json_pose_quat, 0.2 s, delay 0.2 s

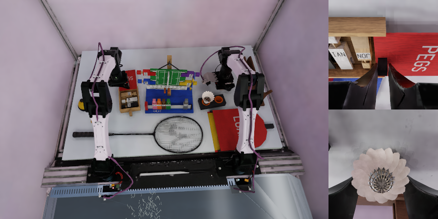R 465 -334 19, 0 -3 -100, 99 11 0, 62. L 467 236 51, 1 1 -100, 99 11 1, 14. Camera -184 38 978, 47 -1 -88, -4 -100 -2
{"right": {"position": [0.465, -0.334, 0.019], "rotation": [0.008, 0.668, 0.744, -0.010], "gripper": 0.062}, "left": {"position": [0.467, 0.236, 0.051], "rotation": [0.001, 0.667, 0.745, 0.006], "gripper": 0.014}}

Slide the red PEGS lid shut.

{"left": {"position": [0.441, 0.238, 0.030], "rotation": [-0.037, 0.669, 0.742, -0.014], "gripper": 0.000}}
